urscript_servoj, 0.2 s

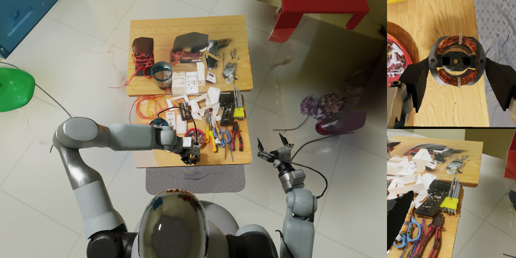R joints -96 62 72 134 39 -33 -25, 417 -341 271, 93 24 -28, 25 -97 1, 92. L joints 136 66 -75 -103 -73 21 17, 377 -32 41, -3 -41 -91, -100 9 -1, 55. Camera 74 -40 1285, 34 2 -94, 2 -100 -1
servoj([-1.6785, 1.0880, 1.2585, 2.3419, 0.6772, -0.5842, -0.4345]) # right
rq_move(0) # right
servoj([2.3681, 1.1569, -1.3129, -1.8055, -1.2764, 0.3743, 0.2887]) # left
rq_move(103) # left

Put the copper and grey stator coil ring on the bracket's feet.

servoj([2.3683, 1.1569, -1.3129, -1.8055, -1.2762, 0.3734, 0.2882]) # left
rq_move(51) # left
